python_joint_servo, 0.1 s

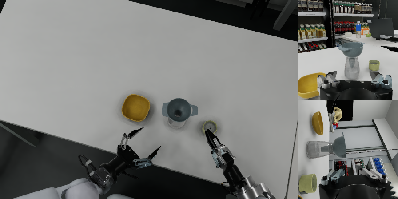R joints -62 36 -9 107 -48 5 20, 459 -63 132, 69 72 7, 0 -9 100, 25. L joints 79 -30 7 -127 -37 -2 -23, 401 107 90, 84 -48 -26, -50 -87 0, 82. Camera 151 36 1272, 30 9 -95, 29 -96 0
right.servo_j([-1.074, 0.631, -0.160, 1.870, -0.832, 0.093, 0.342])
right.gripper.move(0.025)
left.servo_j([1.375, -0.519, 0.125, -2.208, -0.641, -0.034, -0.400])
left.gripper.move(0.082)

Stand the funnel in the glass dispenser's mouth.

finish()
